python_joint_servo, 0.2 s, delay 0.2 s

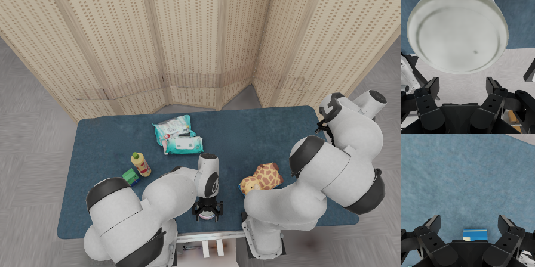R joints -20 -7 -28 -135 4 121 -24, 314 -574 234, 0 17 -99, -95 -31 -5, 85. L joints -22 -17 -41 -167 -45 118 -63, 31 9 111, -59 7 -80, -12 -99 -1, 70. Camera -153 38 1222, 49 -3 -87, -9 -100 -2
right.servo_j([-0.353, -0.128, -0.495, -2.362, 0.063, 2.118, -0.414])
right.gripper.move(0.085)
left.servo_j([-0.391, -0.304, -0.707, -2.910, -0.793, 2.054, -1.097])
left.gripper.move(0.070)

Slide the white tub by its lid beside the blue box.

left.servo_j([-0.247, -0.081, -0.674, -2.801, -0.598, 2.144, -1.083])
